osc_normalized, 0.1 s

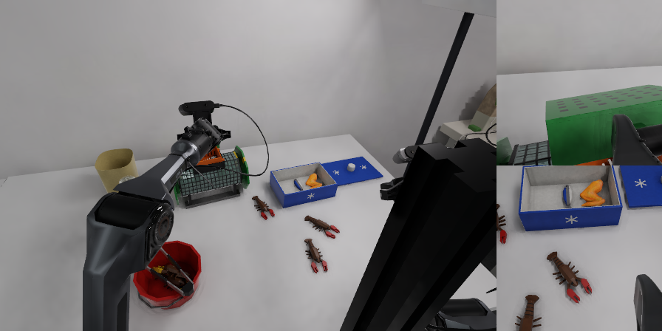R 237 -293 242, 79 2 -61, 2 -100 0, 17. L 563 87 234, 86 -4 -51, -5 -100 -1, 26. Camera -143 116 650, 78 -18 -60, -22 -98 0

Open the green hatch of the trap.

[0.000, 0.000, 0.000, 0.000, 0.000, 0.000, 0.65, 0.067, 0.007, 0.019, -0.005, -0.049, 0.007, 0.59]
